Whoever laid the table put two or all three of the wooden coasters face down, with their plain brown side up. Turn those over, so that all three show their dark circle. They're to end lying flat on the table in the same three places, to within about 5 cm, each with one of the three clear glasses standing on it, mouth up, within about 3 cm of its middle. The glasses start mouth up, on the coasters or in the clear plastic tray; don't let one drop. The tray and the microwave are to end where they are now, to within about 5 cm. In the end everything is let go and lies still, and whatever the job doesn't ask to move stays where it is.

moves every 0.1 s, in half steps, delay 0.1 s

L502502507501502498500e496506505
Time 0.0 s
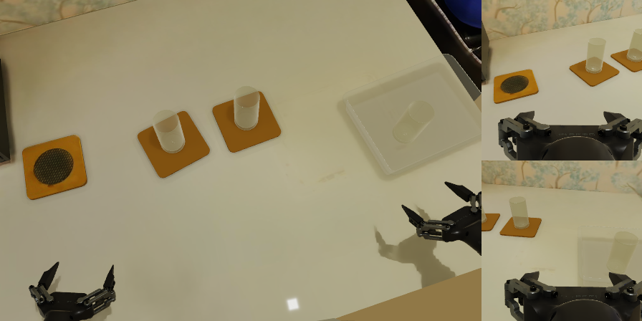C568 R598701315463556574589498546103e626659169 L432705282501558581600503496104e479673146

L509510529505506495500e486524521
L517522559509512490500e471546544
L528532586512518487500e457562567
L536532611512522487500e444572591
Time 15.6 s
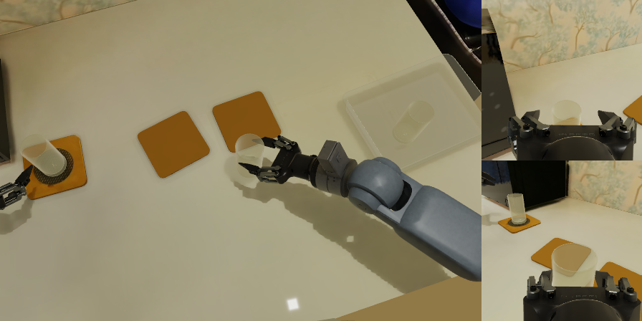C568 R509714343422547542547499588062e640678256 L387702333513547587599500486089e434688200

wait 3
R500516485
R502534471
R501544467
R502542478
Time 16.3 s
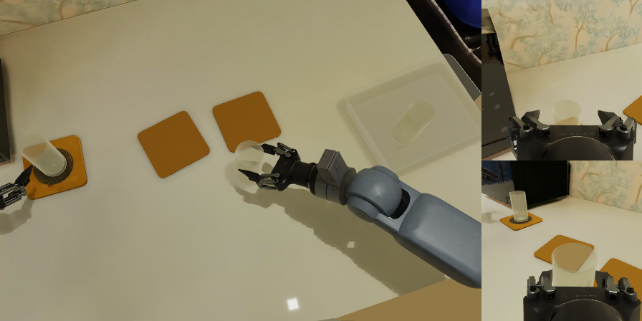C568 R509719339422547542547499588062e640678254 L387702333513547587599500486089e434688200

R503536490
R502532494
R501522498e500496506
R502514501e502496509
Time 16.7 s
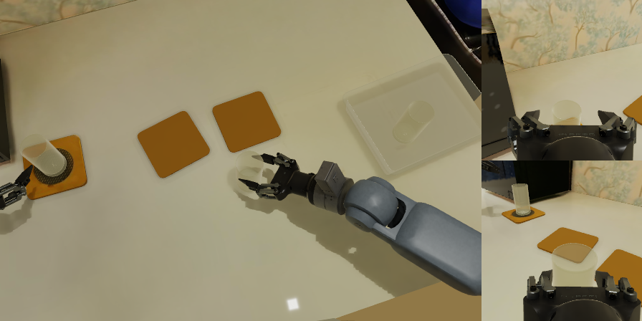C568 R509724337422547542547500588062e640679252 L387702333513547587599500486089e434688200

R503506505501500498529
R503502505501500498529
R501502502500500500523
R502504501500500500507
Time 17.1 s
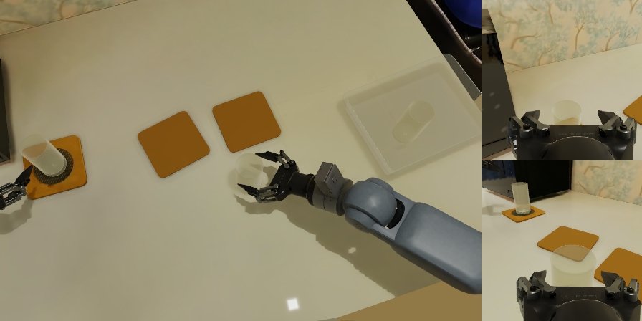C568 R509724337422546542547499588089e640678253 L387702333513547587599500486089e434688200

R504506501
R504506501
R502504501
hold
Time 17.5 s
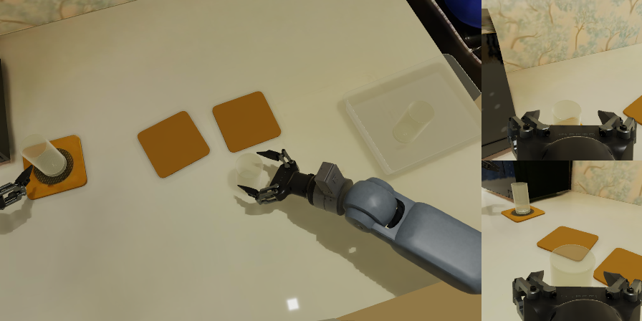C568 R509725338422547542547499588090e641678253 L387702333513547587599500486089e434688200

R512492493
R525480486
R537460477
R543444472
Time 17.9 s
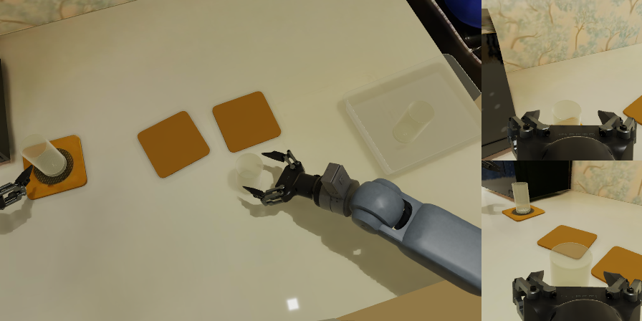C568 R514721335422547542547500588090e646674251 L387702333513547587599500486089e434688200

R543434472
R540428474
R536426475
R533426476
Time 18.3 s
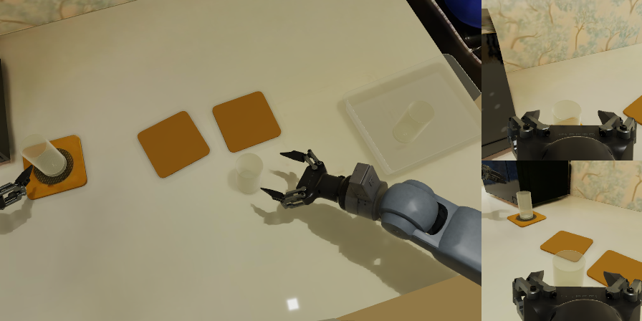C568 R523710331422547542547500588090e654665248 L387702333513547587599500486089e434688200

R515456483
R502484494
hold
hold
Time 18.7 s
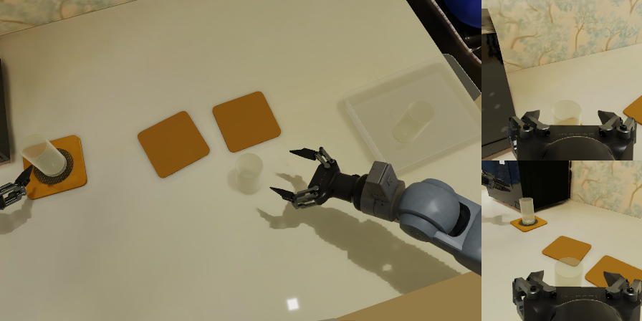C568 R526703329422547542547499588090e658659247 L387702333513547587599500486089e434688200

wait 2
R485500517499492498460 L521504499498508501460
R474502536499486496460 L542508499496518501460
R469500562501488496460 L558514501495520503460
R466506565499488496460 L562518502495516503460
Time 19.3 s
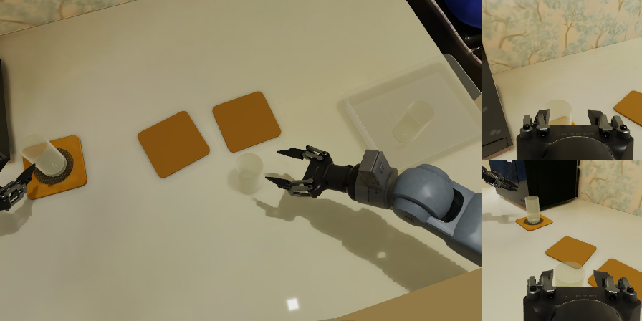C568 R521703334420549535540499592050e654662254 L394703333520549585597500477048e433687199

R466504563501490498460 L562518500495514503460
R468504564501490498464e462508571 L559520506497514503466
R464506563499490496479e461500576 L561526512497514503482
R463504569501490496494 L563530513498514501500
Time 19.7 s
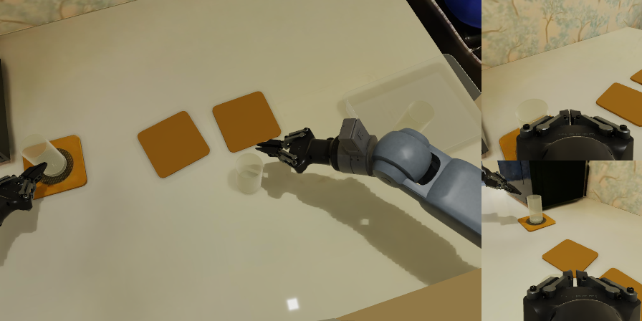C568 R513704345418551527531499595000e645667266 L406708333527552581595501468000e433688199

R478504544501494498500 L539514511499510502500
R480510544501496498500 L534516513498510501500
R467514551499490496500 L544526520498512501500
R458512561499488496500e447490573 L554536523498514501500
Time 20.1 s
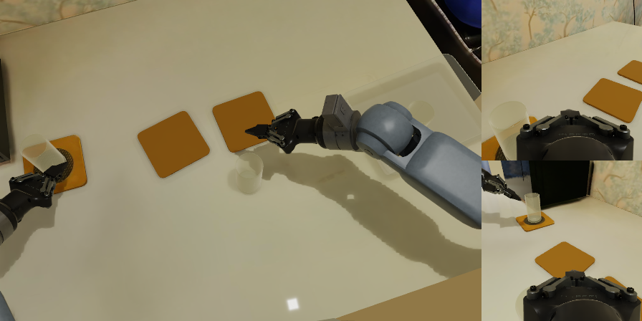C568 R506706354418553521524499597000e637667277 L415713336533554578592501460000e433688200

R479508546e473484546 L531524515498508501500
R480522536501496498500 L529522516498508501500e490496514
R467538537501492498500 L539532523497512503500e490496522
R457544542499490496500 L548542528495514503500
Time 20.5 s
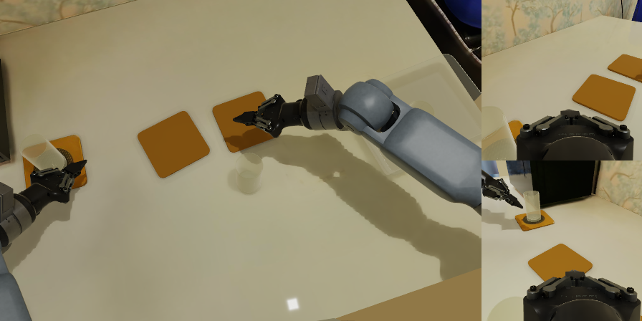C568 R499710362417553517519498598000e628667287 L423719340538556574588501453000e433688204

R465552538499490496500 L544540529496514501500
R469560529499490496500 L546538527498514501500
R473568522497490495500 L545540527498514501500
R485540517499494498500 L529526516498508501500
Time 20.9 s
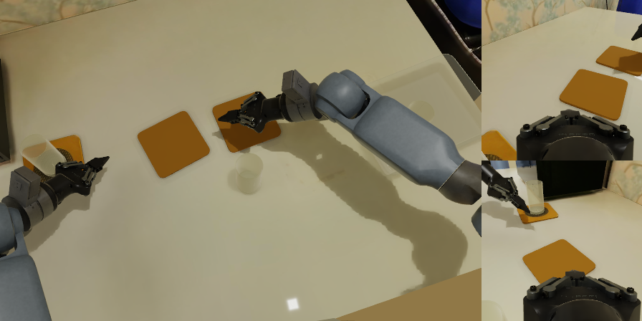C568 R491721366417555509510499600000e616668294 L432727346545558568583501444000e433688211

R485540519501494496500 L527526516498508501500
R478550519501492496500 L534532520498512501500
R474552514499492498500 L540534521496512501500
R485544517499494498500 L529528516498508501500
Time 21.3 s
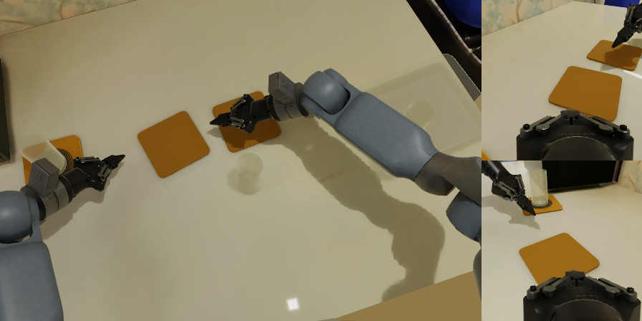C568 R486730368418556504504499600000e606668298 L438733349549560564579500439000e433689216

R490534520499496496500 L524520513498508501500
R491526518499496496500 L519520507498508501500
R491520516501496498500 L516514509499508502500
R496516515501496498500 L515514504
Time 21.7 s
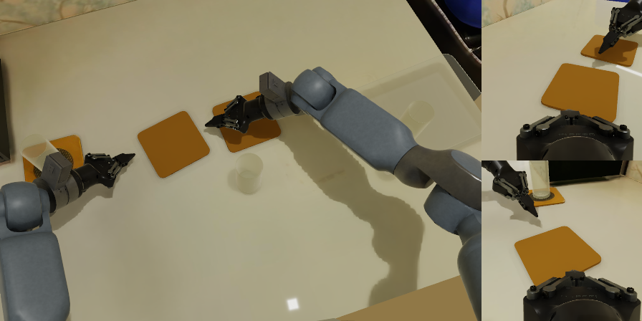C568 R483735371418558501500499600000e598667301 L442737351552561560576500435000e434688220

R497514512 L511510505498504499500
R497510512501498498500 L509510505
R498510508 L507508504499504502500
R497510510501498498500 L510508503
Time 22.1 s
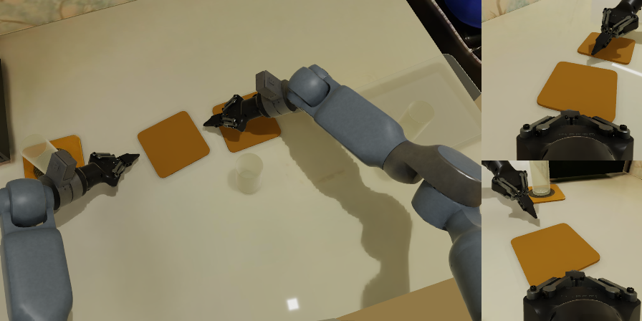C568 R482737373419558499498499600000e593666302 L444739351553562558574500433000e434688222

R496510507 L509506505500504500500
R496508507501498498500 L509506505
R501504504e489488509 L503504503
R503500505
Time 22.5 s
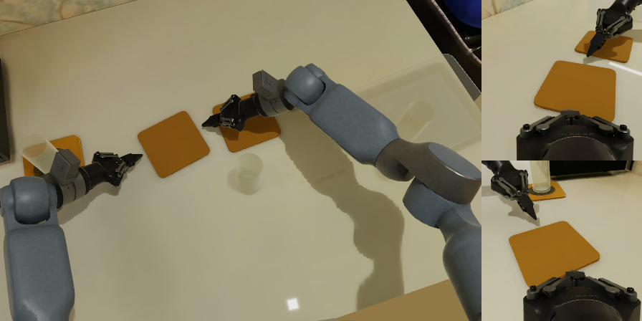C568 R481739373419559498497500600000e590666303 L445740352554561558573499432000e434688223

R505500505
R505500505
R503498505
R501498504
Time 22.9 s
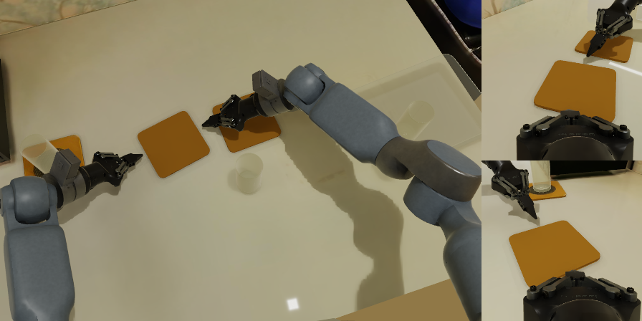C568 R481739373419559498497499600000e590665304 L445740352554561558573500432000e434688224

hold
hold
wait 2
R498508499 L500510500
R498516499 L501516498
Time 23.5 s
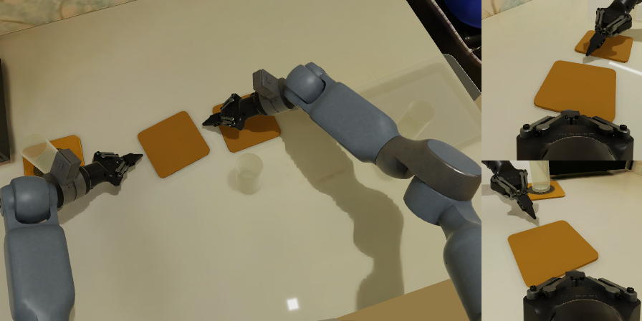C568 R481739374419559498497499600000e589665304 L445740352554561558573500432000e434688224

R499520498 L499518498
R501518496 L496516499
R501514496 L498512499
R501514496 L500510500
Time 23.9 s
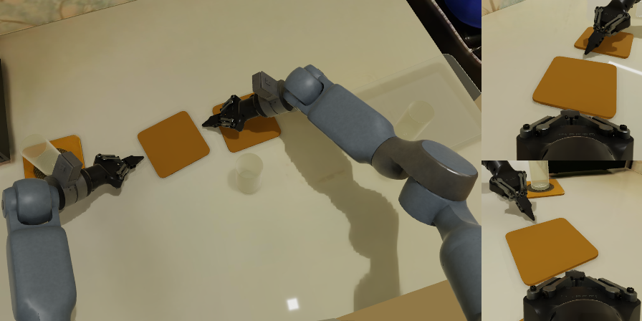C568 R481742374419559498497499600000e587665304 L445743352554562557573499432000e435689224

R500516494 L499510502
R502518494 L498514499
R502518494 L498512501
R502512494 L498506501
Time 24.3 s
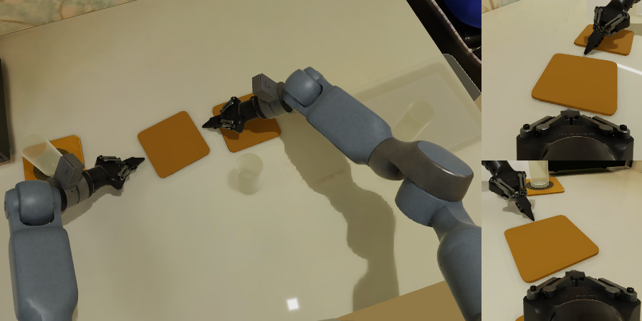C568 R481744374419559499497499600000e586665303 L445745352554561557573500431000e435689224

R500506494
R500504494
R500504494
R500504494
R501504496
R501504496
R501504498
R501504498
R501504498
R501504496 L512504503
R502506494 L521506508
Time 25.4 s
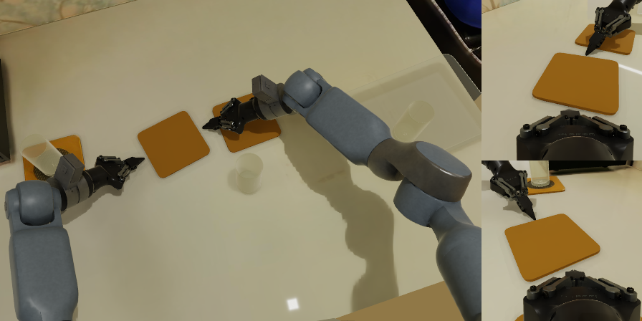C568 R481744374419559498497499600000e585666303 L445745353554561558573500432000e435689225

R504510495 L525508507
R507512498 L522508504
R504510495 L520506501
R500508492 L519506499
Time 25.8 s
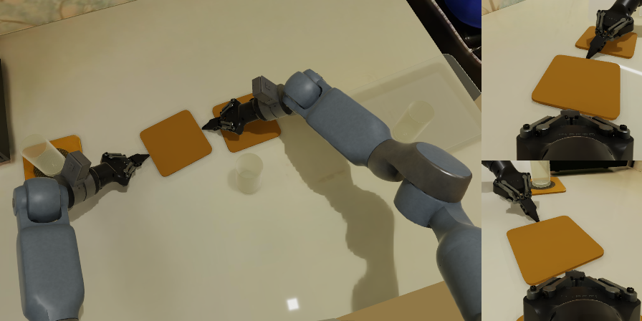C568 R481744373419558498497499600000e586666303 L449745355554561558574500432000e437690225

R493504488 L519504499
R488502484 L523500498
R482500481 L527498499
R477498477 L531496500
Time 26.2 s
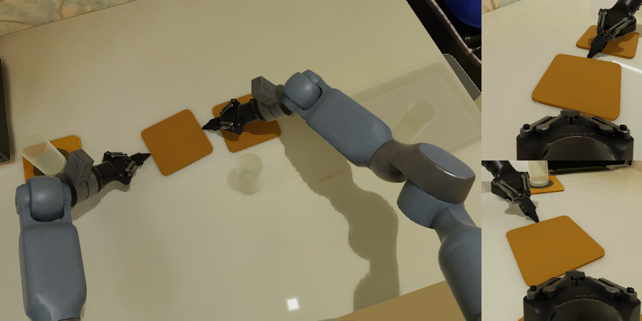C568 R481744373420560500499499600000e587666303 L449745355552562559574501433000e437690225

R476496475 L535486501
R474494474 L538476504501506498500
R474496474498494501500e495494505 L538464504503506497500
R474496474498494499500e494490507 L536452506504506495500
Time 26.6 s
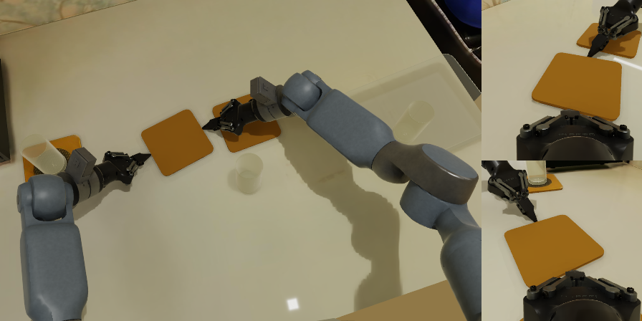C568 R481744373420560501500499600000e588666303 L449744355550564558575500434000e437690225

R474496474500492492500 L538440504504508495500
R474496474499494487500 L542432507505508495500
R477496477500494484500 L544424512505506495500
R479498478499492481500 L548422513506506493500
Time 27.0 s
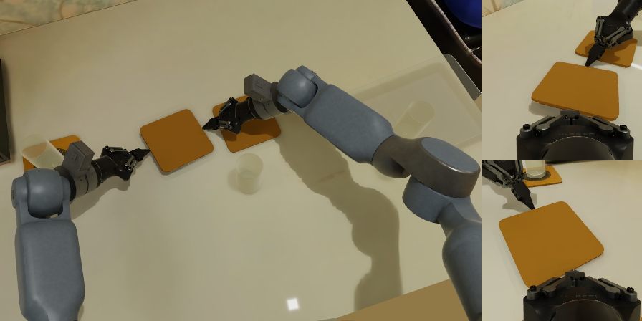C568 R481744374427568501500499600000e588663305 L450736355550565558575500434000e436689225

R482498481499492481500 L554422517506508493500
R482500481499494481500 L554430517504508495500
R486502484500496485500 L559440520501506496500
R489502487499496489500 L561450521
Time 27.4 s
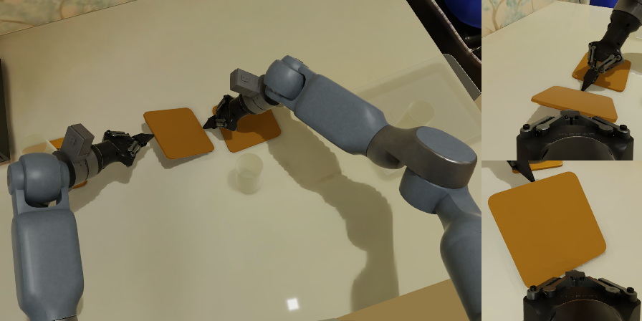C568 R482744374437578500499499600000e585659307 L457721360552562559575500434000e436688228

R491504487499496496500 L561462521501506498500
R493504488 L557472518
R492504490 L554484515
R494506490 L550490514
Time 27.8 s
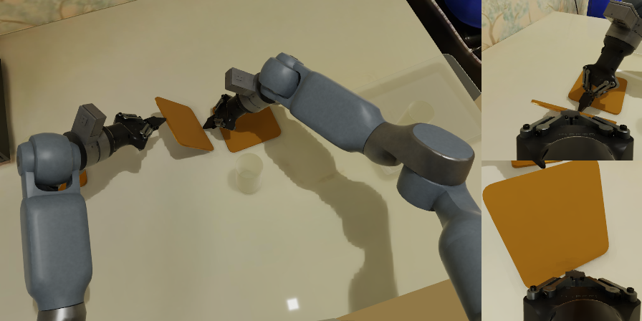C568 R482745374439579500498499600000e584658308 L465713365553561559574501433000e437688234

R496506491 L546496513
R498506493 L544500514
R500508494 L540504513
R500508494 L539508511
